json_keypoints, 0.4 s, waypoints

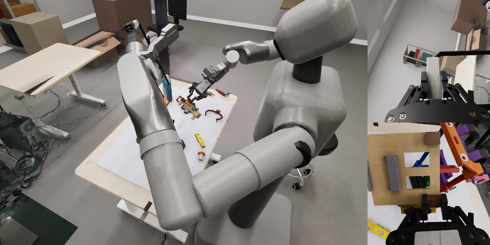R 394 -81 284, 46 71 -53, 87 -26 42, 18. L 553 58 610, 61 -78 12, -19 -29 -94, 18. Camera 95 614 844, 32 -65 -69, -90 -44 0
{"right": {"points": [338.3, -165.9, 347.5, 377.8, -75.6, 276.4, 410.5, -85.4, 292.1]}, "left": {"points": [479.4, 152.3, 595.1, 549.0, 52.7, 591.7, 556.1, 63.7, 627.3]}}

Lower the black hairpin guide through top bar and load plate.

{"right": {"points": [358.4, -130.1, 333.6, 392.4, -34.6, 268.6, 409.7, -36.1, 278.7]}, "left": {"points": [439.3, 147.0, 614.4, 504.5, 45.8, 610.3, 505.9, 47.8, 630.1]}}
